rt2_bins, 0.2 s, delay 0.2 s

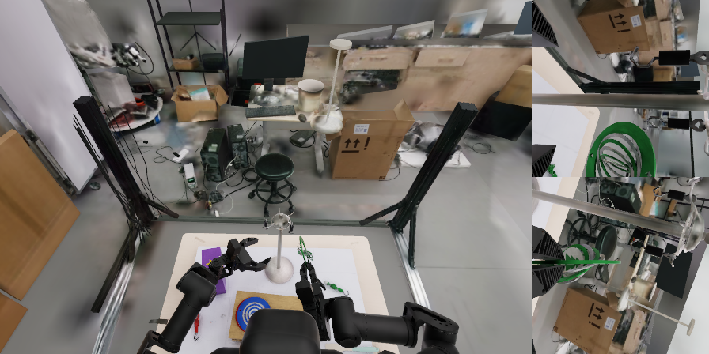R 420 -118 281, 97 2 -23, 10 -94 33, 4. L 520 38 235, 53 -81 -24, -84 -55 -1, 94. Camera -75 20 1256, 71 2 -71, 2 -100 -1

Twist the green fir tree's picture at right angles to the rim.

0 143 133 129 127 126 125 255 128 130 127 128 128 129 0
